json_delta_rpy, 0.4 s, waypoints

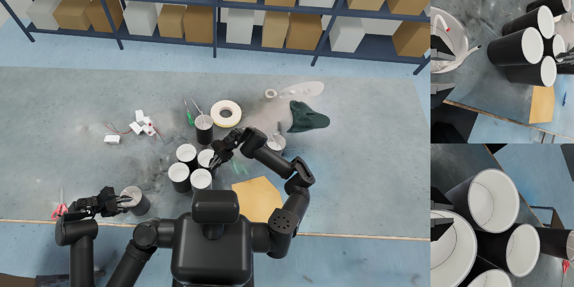R 360 22 157, -46 53 -71, 76 65 -1, 11. L 142 377 206, 30 -64 -71, -90 -43 0, 29. Camera -139 -14 1281, 49 2 -87, 5 -100 0

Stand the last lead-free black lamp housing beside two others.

{"right": {"position": {"x": 1.1, "y": -0.5, "z": 1.8}, "rotation": {"roll": 0.1, "pitch": -0.1, "yaw": -0.3}, "grip": 0.27}, "left": {"rotation": {"roll": -0.1, "pitch": 0.0, "yaw": 0.0}}}
